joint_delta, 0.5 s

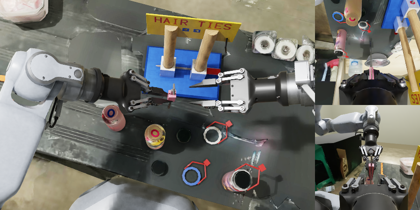R joints -15 40 -42 81 43 14 -70, 380 -47 342, -21 91 -36, 97 23 1, 34. L joints 67 -76 -27 -108 -162 -19 -78, 368 5 303, 21 -82 -53, 97 24 0, 11. Camera 165 -23 1134, 21 6 -98, 26 -97 0

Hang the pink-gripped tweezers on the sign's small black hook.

R508504491494518503491501 L500500500500500500500489
